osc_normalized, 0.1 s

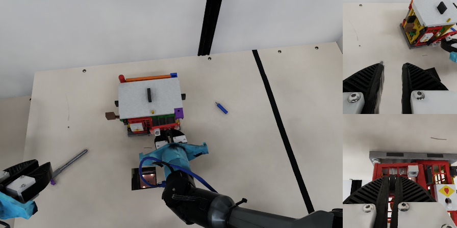R 339 -42 66, 76 3 -65, -5 100 -1, 7. L 253 232 201, 65 -44 -62, -35 -90 26, 20. Camera 119 -21 686, 41 -5 -91, -13 -99 0

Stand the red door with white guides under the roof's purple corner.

[0.006, -0.001, -0.006, 0.000, 0.000, 0.000, 1.00, 0.000, 0.000, 0.000, 0.000, 0.000, 0.000, 0.56]
